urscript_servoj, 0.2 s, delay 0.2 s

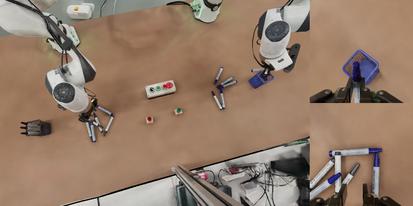R joints 22 21 -7 -116 -3 132 148, 562 -383 103, -6 -10 -99, -77 63 -2, 29. L joints -37 12 33 -122 33 131 -79, 582 597 194, 10 50 -86, 81 -54 -22, 15. Camera 827 -93 951, -26 7 -96, 24 97 0
servoj([0.3871, 0.3663, -0.1229, -2.0271, -0.0512, 2.3107, 2.5835]) # right
rq_move(169) # right
servoj([-0.6540, 0.2118, 0.5821, -2.1214, 0.5816, 2.2824, -1.3789]) # left
rq_move(212) # left

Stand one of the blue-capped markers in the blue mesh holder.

servoj([0.3970, 0.3595, -0.0968, -2.0667, 0.0008, 2.3935, 2.6071]) # right
servoj([-0.6592, 0.1794, 0.6240, -2.1455, 0.6497, 2.3288, -1.5400]) # left
rq_move(255) # left
